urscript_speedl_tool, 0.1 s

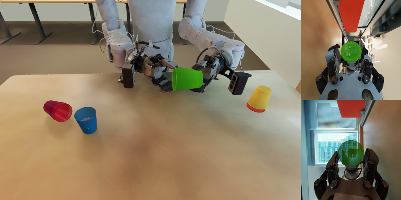R 74 282 463, 72 1 -69, 0 100 1, 75. L 135 283 463, -69 0 -72, 0 -100 0, 60. Camera 509, 0 62 78, 100 -1 0

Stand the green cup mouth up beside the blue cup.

speedl(in_tool([0.002, -0.008, -0.001, 0.00, 0.00, 0.00]), a=5) # right
rq_move(126) # right
speedl(in_tool([0.000, 0.000, 0.000, 0.00, 0.00, 0.00]), a=5) # left
rq_move(61) # left
